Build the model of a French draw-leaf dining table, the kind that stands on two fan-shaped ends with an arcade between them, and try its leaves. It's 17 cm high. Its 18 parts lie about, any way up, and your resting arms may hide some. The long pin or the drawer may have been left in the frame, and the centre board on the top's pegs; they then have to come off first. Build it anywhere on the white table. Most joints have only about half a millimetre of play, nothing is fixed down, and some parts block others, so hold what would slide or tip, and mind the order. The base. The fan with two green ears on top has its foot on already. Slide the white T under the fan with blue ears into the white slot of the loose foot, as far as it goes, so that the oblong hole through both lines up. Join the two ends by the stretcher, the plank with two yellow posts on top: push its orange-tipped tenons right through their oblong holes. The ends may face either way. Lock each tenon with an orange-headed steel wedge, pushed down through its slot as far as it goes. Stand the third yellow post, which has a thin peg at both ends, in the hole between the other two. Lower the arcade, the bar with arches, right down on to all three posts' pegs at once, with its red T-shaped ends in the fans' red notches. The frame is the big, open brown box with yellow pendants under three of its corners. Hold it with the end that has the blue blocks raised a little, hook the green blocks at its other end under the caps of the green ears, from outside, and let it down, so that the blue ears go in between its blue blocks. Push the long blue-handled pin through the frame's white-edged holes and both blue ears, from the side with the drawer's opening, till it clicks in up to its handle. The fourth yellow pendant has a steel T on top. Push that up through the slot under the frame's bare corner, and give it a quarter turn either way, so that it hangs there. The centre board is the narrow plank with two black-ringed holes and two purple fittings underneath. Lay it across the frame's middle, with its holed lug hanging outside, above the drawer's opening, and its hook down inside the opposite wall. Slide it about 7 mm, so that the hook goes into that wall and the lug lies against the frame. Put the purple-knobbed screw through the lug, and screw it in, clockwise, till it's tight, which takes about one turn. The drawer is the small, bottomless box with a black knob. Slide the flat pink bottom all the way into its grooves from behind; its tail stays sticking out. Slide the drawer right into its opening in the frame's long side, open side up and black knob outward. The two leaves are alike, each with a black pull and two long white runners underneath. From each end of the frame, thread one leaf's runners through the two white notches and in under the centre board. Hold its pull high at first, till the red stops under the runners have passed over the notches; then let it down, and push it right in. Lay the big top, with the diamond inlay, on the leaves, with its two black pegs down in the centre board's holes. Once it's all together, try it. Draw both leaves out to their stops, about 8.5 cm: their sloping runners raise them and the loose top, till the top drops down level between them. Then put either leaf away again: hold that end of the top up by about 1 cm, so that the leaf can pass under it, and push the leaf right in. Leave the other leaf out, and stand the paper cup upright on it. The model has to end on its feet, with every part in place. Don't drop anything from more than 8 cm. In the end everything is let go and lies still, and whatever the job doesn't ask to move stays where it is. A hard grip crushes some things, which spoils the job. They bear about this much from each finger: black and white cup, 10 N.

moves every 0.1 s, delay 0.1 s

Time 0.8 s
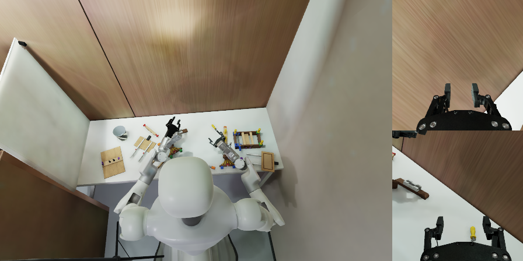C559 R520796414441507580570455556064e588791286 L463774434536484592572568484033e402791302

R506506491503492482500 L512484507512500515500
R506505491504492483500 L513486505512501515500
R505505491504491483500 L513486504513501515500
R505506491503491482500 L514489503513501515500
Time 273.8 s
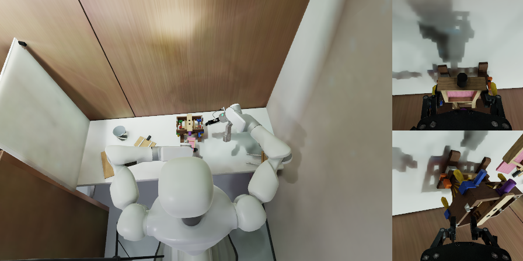C559 R512785428444579524421457456023e584715343 L483799392503587549400500506060e406719341

Re497494500 L501500507500495500490e513481500
Re497493500 L499497511502496501490
L500498510501496500490
L500499509500495500490e512487500
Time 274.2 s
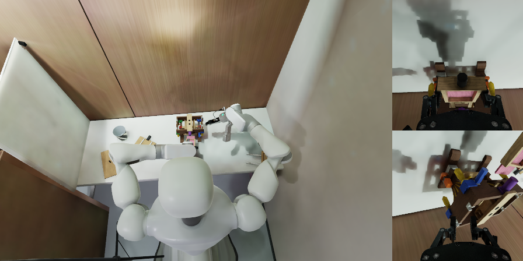C559 R512785428444579525421457457023e583714343 L483799395500587550400500500060e411714342

L500500506500496500490e513484499
L498497506
L498499503
L499499502
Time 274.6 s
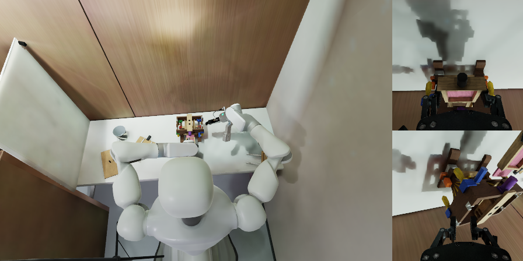C559 R512785428443579525421456457023e583714343 L483799396498587550400500496060e414711342

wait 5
L500501501
L500501501
L500501506
L500501510e507491499
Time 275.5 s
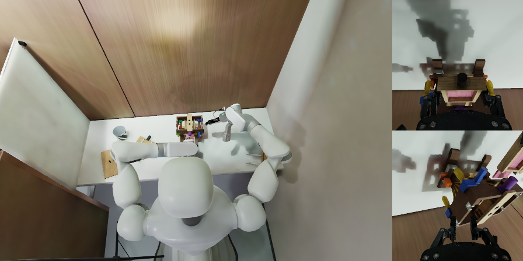C559 R512785428443579525421456457023e583714343 L483799398498587550400500496060e414710342

L500501512e508490499
L499499514
L499500513
L500500512
